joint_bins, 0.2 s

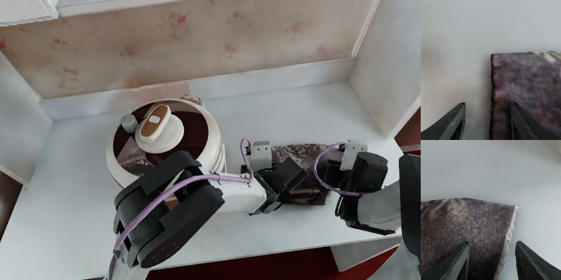R joints -13 105 25 47 -4 -2, 383 -302 35, 83 -11 -55, -13 -99 -1, 41. L joints -53 122 68 -4 -43 -47, 367 -64 35, 77 11 -62, 12 -99 -2, 40. Camera -1 -14 691, 58 11 -81, 6 -99 -9

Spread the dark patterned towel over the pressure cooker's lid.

129 134 127 135 129 128 114 128 131 128 132 128 128 114
